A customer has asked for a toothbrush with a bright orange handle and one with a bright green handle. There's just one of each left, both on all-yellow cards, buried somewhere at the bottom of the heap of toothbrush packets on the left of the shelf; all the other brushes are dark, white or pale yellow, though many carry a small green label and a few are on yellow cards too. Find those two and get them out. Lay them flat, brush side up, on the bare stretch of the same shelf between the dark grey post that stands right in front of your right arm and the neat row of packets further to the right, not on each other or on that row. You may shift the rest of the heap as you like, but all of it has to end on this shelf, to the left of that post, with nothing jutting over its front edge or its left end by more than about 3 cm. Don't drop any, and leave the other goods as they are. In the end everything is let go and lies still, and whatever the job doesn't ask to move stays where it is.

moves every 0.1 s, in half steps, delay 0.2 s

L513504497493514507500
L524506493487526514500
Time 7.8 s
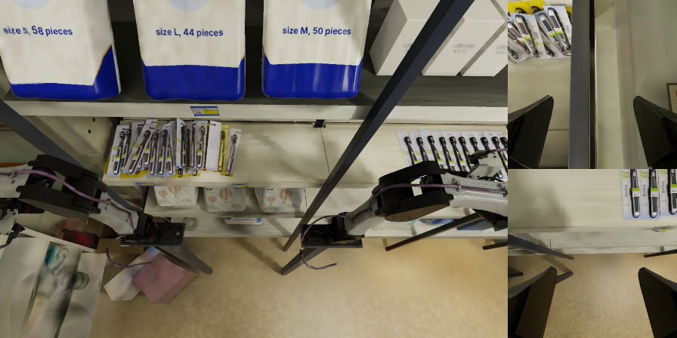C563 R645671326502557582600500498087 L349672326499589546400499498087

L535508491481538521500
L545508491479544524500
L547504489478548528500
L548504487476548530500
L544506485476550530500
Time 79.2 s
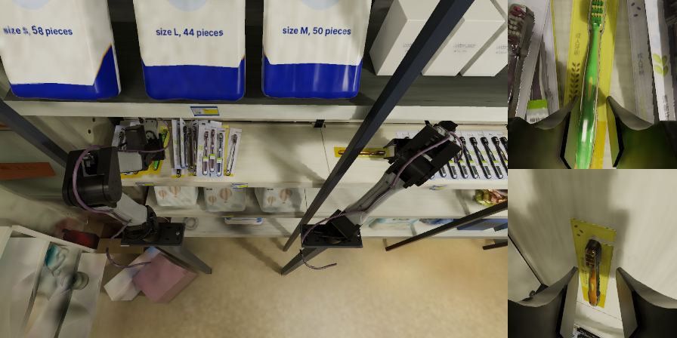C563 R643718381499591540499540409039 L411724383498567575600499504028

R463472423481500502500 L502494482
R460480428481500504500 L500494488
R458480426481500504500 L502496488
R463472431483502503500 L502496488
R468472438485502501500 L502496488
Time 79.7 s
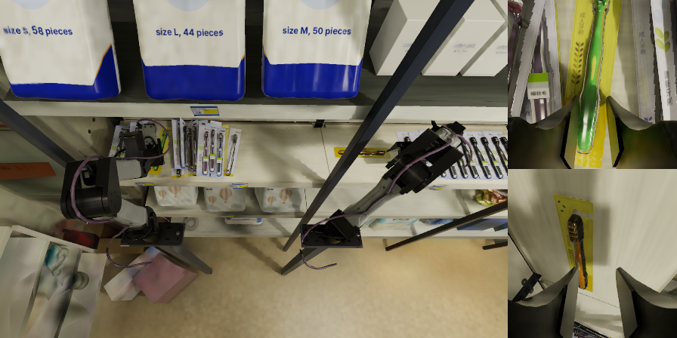C563 R641713372500593537500537407039 L410724378497567575600499505028

R467476444485502501500 L502496490
R468478447485500501500 L502498490
R468480448485500501500 L504498491
R468478448487502502500 L504498491
R468478448487502502500 L504498491
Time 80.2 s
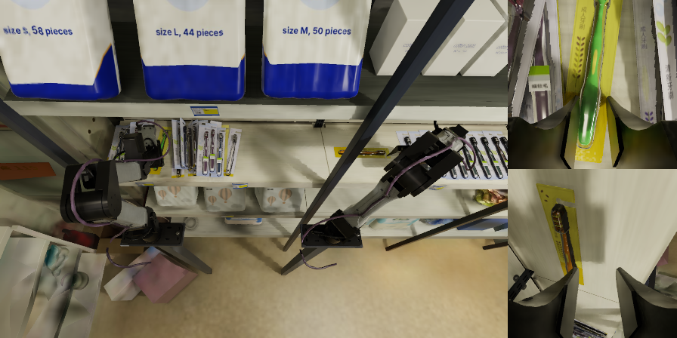C563 R639711367500594534500534406039 L410724377497566575600499506028

R468480455487502502500 L504498493
R471482461489502502500 L504498493
R472484466489502502500 L505498495
R472484466489502502500 L505498495
R472482466489502502500 L505498495
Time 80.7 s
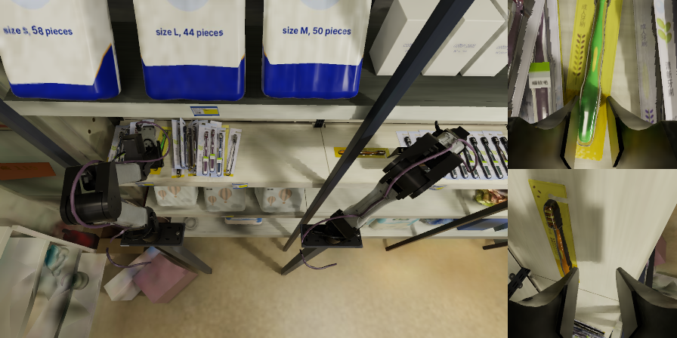C563 R639711364500594533500533406039 L410724376496566575600499506028

R472482466489502502500 L505498495
R472482466489502502500 L503498495
R474482466489502502500 L505498497
R474482468489502502500 L504498499
R477484473491500502500
R481488476493500503500 L504498499
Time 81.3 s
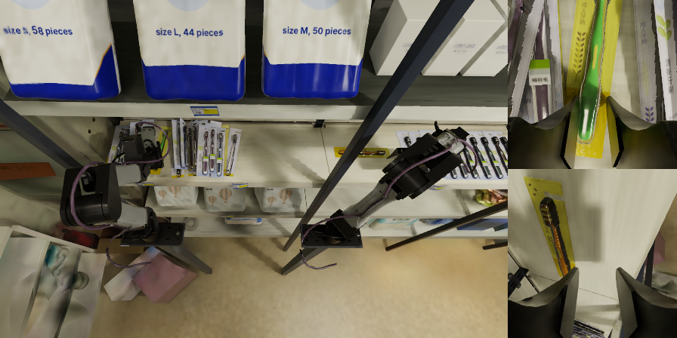C563 R638710363500595532500532405039 L410724375497566575600499506028

R480488478493500503500 L504498501
R482488478494502501500 L504498501
R482488480494502501500
R482488480494502501500 L504498501
R484488480494502501500 L504498501
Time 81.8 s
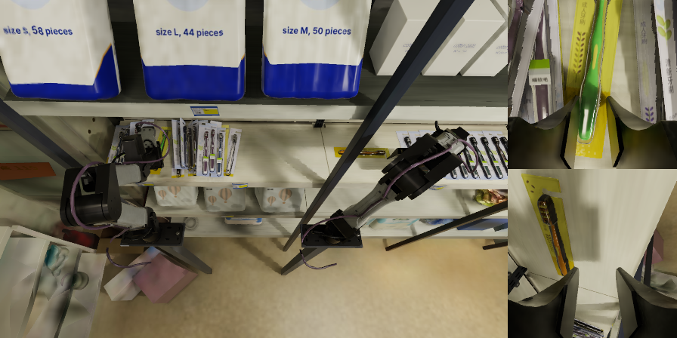C563 R637710363500595532500532405039 L410724375497566575600499506029

R484488480494502501500
R484488480494502501500
R484488480494502501500
R482488480494502501500
R485488485
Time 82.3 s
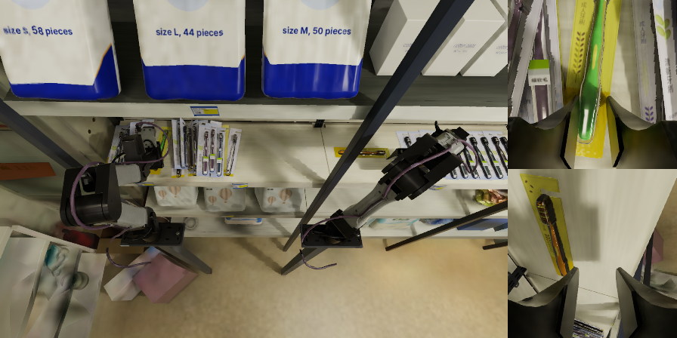C563 R637710362500595531500531405039 L410724375497566575600499505029

R488492489
R491498492
R491498494
R493498494
R493498494
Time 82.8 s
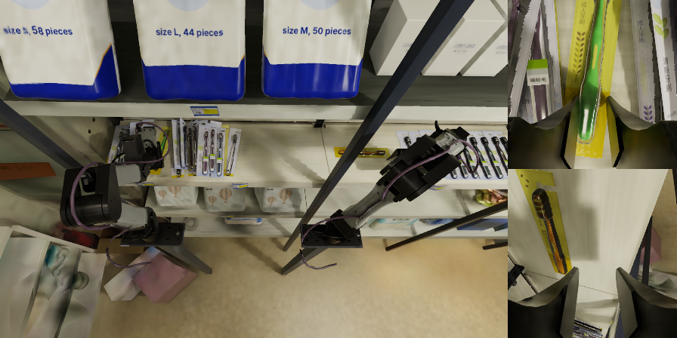C563 R636709361501595530500530405039 L411724375498566575600498504029

R493498494
R493498494
R493498494
R495498497
R495498497
R496498499
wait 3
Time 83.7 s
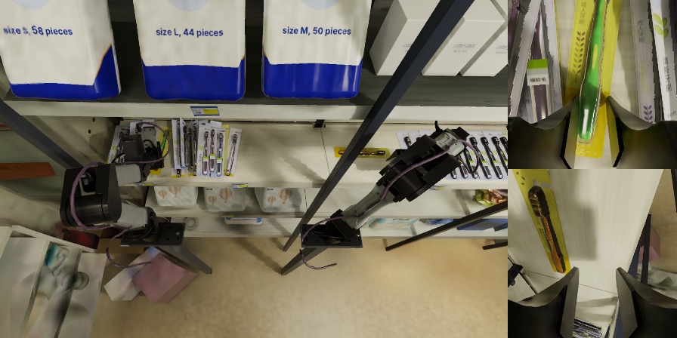C563 R636709360500596529499529404039 L411724375498566575600498504029

L500498500502500500472
L500498500502500500472
L500500500500500500483
L498500502500500500484
L498500502500500500484
L508482502
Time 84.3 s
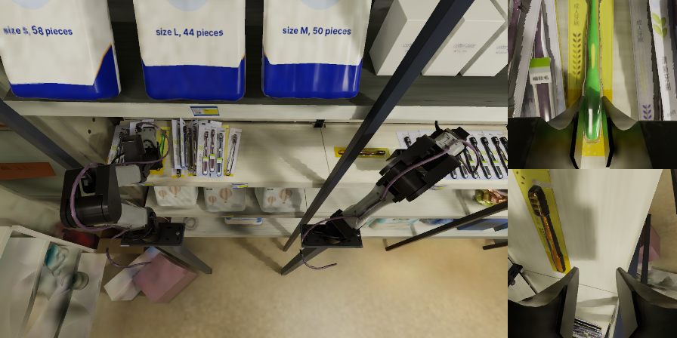C563 R635708360500596529499529404039 L411724375498566575600498504018

L516464501
L516428503
L508398512
L496374518504494503490
L493372513499494504490
L496422499493494503490
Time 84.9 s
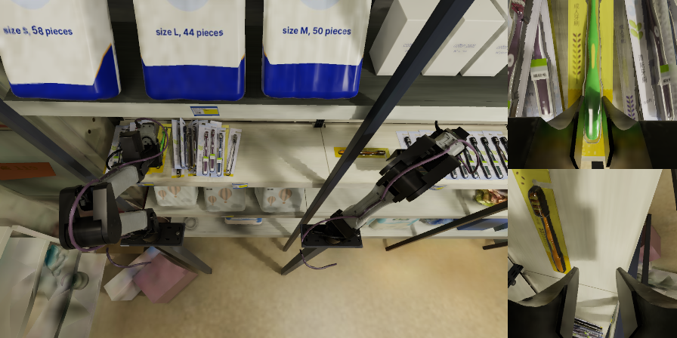C563 R635708360500596529499529404039 L414713374501565576600497502018

L495466493491494502490
L494496491491494502490
L494494501495494503490
L492484509501494504490
L491480514505494505490
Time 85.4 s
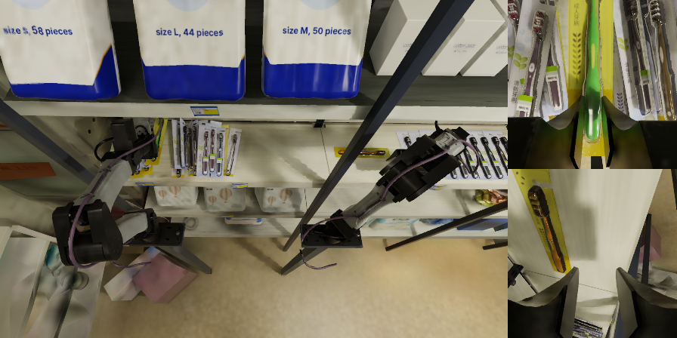C563 R635708360500596529499529404039 L414703374501567575600496502018

L491478516505494505490
L492478519507494504490
L492478519507494504490
L492476519507494504490
L492478519507494504490
L492476519507494506490
L492476519507494506490
L521476517507506506490
L552476515507516504490
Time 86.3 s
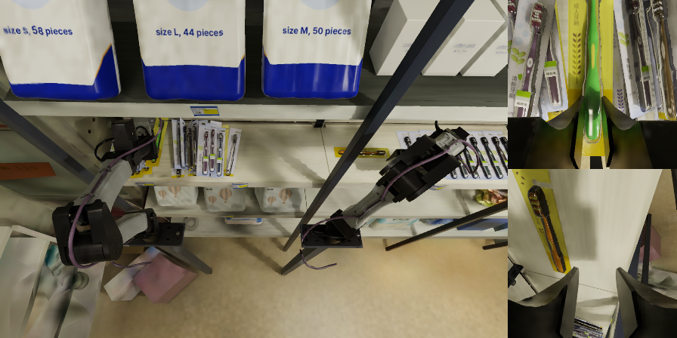C563 R635708360500596529499529404039 L414703373501568573600496502018

L573476511507524504490
L578476508507526504490
L578480508507526504490
L578482508506524501490
L580482508506524501490
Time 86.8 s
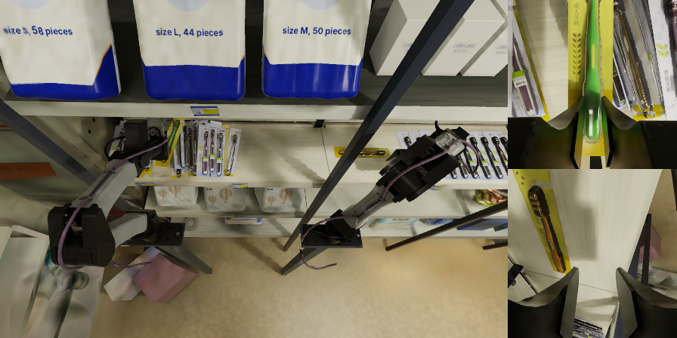C563 R635708360500596529499529404039 L428702372513567573599497485018

L580482510506524501490
L581482513506524501490
L582480517508524502490
L587472524510524500490
L588466528513524498490
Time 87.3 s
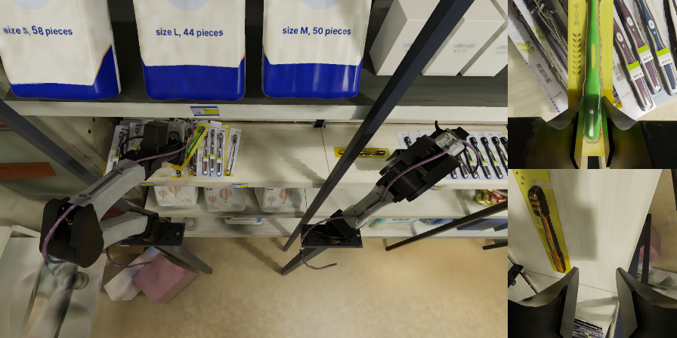C563 R635708360500596529499529404039 L445704368530569566593496462018

L591462533515524497490
L595462534517526497490
L598464532517526495490
L601464533515528495490
L604464531515530495490
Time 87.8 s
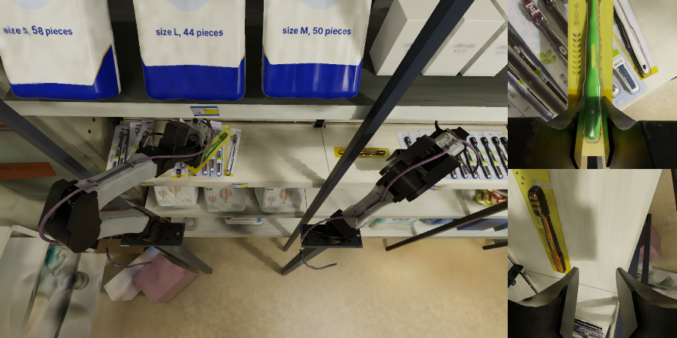C563 R635708360500596529499529404039 L462705366542571557583496444018

L608462530516532493490
L611466525516534493490
L614470523514534493490
L614472521514534491490
L616474522514534491490
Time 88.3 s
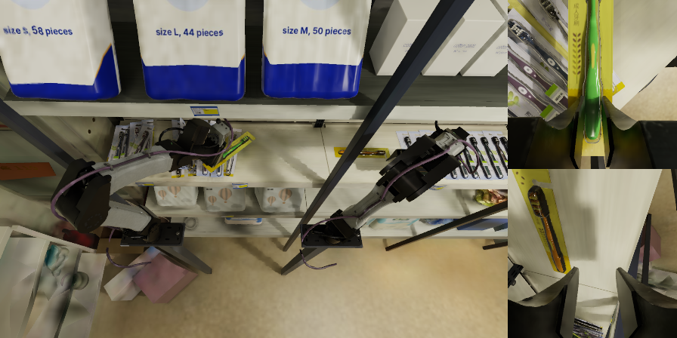C563 R635708360500596529499529404039 L479704366552571548570496429018

L616478520514534491490
L621480519512532490490
L590478518512524490490
L590482518512522490490
L596486518512524490490
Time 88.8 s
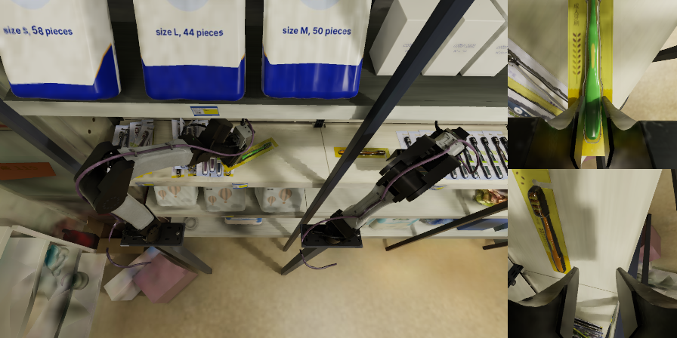C563 R635708360500596529499529404039 L496705365561570536555496416018

L617492518512528492490
L593490515510522492490
L591490515510522490490
L595494513510522490490
L616502513510526490490
